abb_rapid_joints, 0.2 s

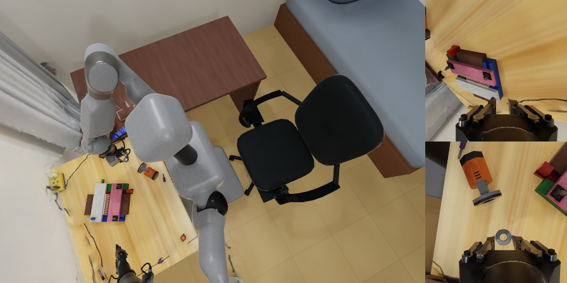R joints -81 -72 34 127 65 -5 -37, 314 -221 86, -1 0 -100, 97 26 -1, 30. L joints 89 40 -32 -109 54 -17 -32, 467 180 132, 31 -68 -67, 50 71 -49, 20. Camera -7 210 1188, -13 -28 -95, -90 43 0
T_ROB_R: MoveAbsJ [-80.6,-72.1,34.0,126.9,65.1,-4.7,-37.3], vmax, fine, tool0;
T_ROB_R: g_MoveTo 29.6;
T_ROB_L: MoveAbsJ [89.3,40.4,-31.7,-108.6,54.0,-16.9,-31.8], vmax, fine, tool0;
T_ROB_L: g_MoveTo 19.9;

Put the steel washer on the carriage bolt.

T_ROB_R: MoveAbsJ [-85.8,-75.0,41.7,119.7,57.7,3.3,-40.7], vmax, fine, tool0;
T_ROB_R: g_MoveTo 0.0;
T_ROB_L: g_MoveTo 19.7;
